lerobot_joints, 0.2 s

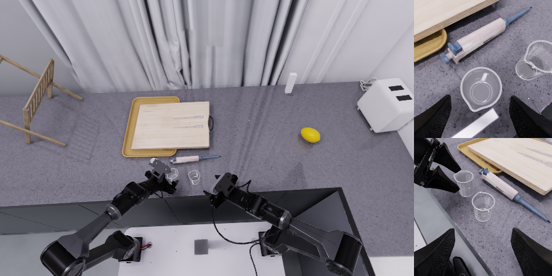R joints 53 55 -31 -15 15 15, 191 -61 107, 52 64 -57, 77 -63 0, 72. L joints -36 66 -38 0 26 0, 249 120 56, 52 -36 -78, -58 -81 -1, 71. Camera -100 -40 950, 52 -1 -86, -4 -100 -1
{"right_j1.pos": 53.0, "right_j2.pos": 54.8, "right_j3.pos": -31.3, "right_j4.pos": -15.0, "right_j5.pos": 14.7, "right_j6.pos": 15.0, "right_grip.pos": 72, "left_j1.pos": -35.6, "left_j2.pos": 66.4, "left_j3.pos": -38.3, "left_j4.pos": 0.4, "left_j5.pos": 26.1, "left_j6.pos": 0.3, "left_grip.pos": 71}

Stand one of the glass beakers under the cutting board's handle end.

{"right_j1.pos": 53.0, "right_j2.pos": 54.8, "right_j3.pos": -31.3, "right_j4.pos": -15.0, "right_j5.pos": 14.7, "right_j6.pos": 15.0, "right_grip.pos": 72, "left_j1.pos": -35.4, "left_j2.pos": 69.1, "left_j3.pos": -37.7, "left_j4.pos": -0.4, "left_j5.pos": 22.1, "left_j6.pos": 0.4, "left_grip.pos": 72}
